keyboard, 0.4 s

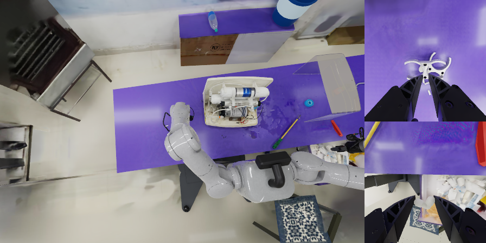R 1006 1113 62, -19 98 -2, 97 19 14, 43. L -11 1132 253, -1 100 0, -1 0 -100, 23. Camera 1381, 0 98 22, 100 0 0

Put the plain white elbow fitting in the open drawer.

R> d94 f34 s33 i2 l17 x43 L> x1
